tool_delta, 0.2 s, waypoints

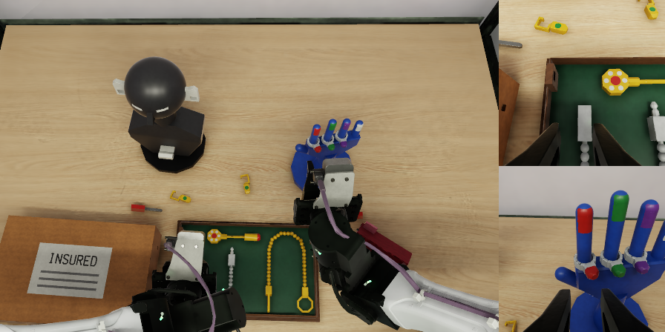R 122 709 306, -7 22 97, 100 -1 7, 22. L -98 816 173, 2 70 72, 100 1 -3, 25. Camera 871, 1 92 40, 100 -1 0

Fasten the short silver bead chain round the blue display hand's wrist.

R482479479507487499499 L507509505495504499501
